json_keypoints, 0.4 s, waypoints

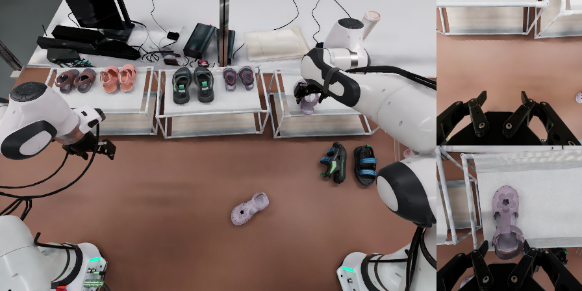R 620 -344 228, 1 1 -100, 6 -100 0, 86. L 335 438 253, 0 0 -100, 4 -100 0, 83. Camera 6 6 1012, 46 2 -89, 3 -100 0
{"right": {"points": [618.2, -344.3, 347.8, 616.7, -291.0, 228.0, 622.6, -396.4, 227.5]}, "left": {"points": [334.8, 438.3, 372.7, 336.4, 386.2, 252.9, 332.6, 489.4, 252.5]}}

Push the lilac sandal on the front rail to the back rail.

{"right": {"points": [523.3, -351.4, 347.8, 550.7, -300.2, 231.6, 557.0, -399.4, 231.9]}, "left": {"points": [334.3, 437.9, 372.7, 335.9, 386.0, 252.6, 332.6, 489.9, 252.7]}}
